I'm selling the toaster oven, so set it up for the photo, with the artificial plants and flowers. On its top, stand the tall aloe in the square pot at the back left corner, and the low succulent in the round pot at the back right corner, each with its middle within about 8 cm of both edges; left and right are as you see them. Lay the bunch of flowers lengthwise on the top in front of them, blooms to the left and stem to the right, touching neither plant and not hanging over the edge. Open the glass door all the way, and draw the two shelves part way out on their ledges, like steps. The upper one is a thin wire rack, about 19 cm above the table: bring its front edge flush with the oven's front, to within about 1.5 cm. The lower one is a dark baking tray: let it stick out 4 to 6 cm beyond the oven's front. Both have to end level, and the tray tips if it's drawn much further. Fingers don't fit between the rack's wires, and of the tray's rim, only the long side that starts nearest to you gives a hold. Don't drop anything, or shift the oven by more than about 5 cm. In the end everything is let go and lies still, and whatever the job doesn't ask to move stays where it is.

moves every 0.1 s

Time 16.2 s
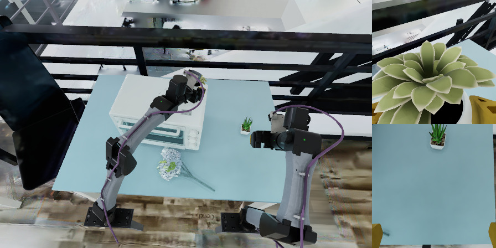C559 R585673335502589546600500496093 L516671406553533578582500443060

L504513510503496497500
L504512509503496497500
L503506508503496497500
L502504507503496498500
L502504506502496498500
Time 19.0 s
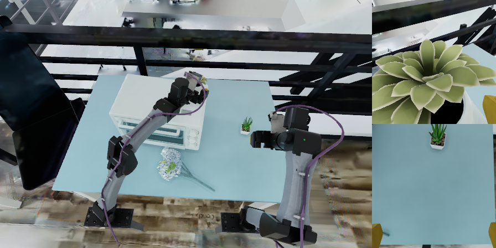C559 R585673335502589546600500496093 L517673409551529581584500446088

hold
hold
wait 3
R500506504502500500500 L497499495
R500513507505501499500 L495498491
R500524514509501498500 L489494482
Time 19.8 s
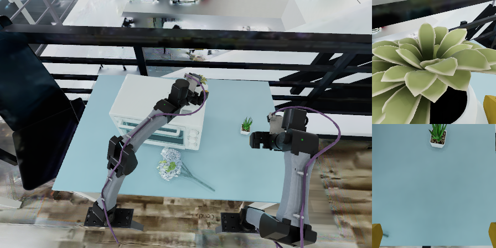C559 R585676336502589546600500496093 L517676409551531580585500447089

R501527519515502497500 L483481472
R502526526520503496500 L479477465
R502524532523504496500 L479473463
R503509529520504496500 L485472473504500498500
R505504529520504496500 L479469475503499497500
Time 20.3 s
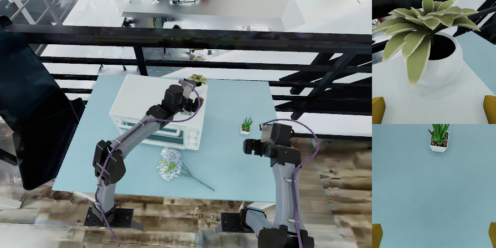C559 R584694340504583556600499494093 L511677398550536579584500446089

R505502528520504496500 L471467474502498498500
R504508523518504496500 L465468471500498498500
R503508522518504496500 L458467471498497499500
R504506522519504496500 L453473474496496500500
R504504522519504497500 L448483476493495501500
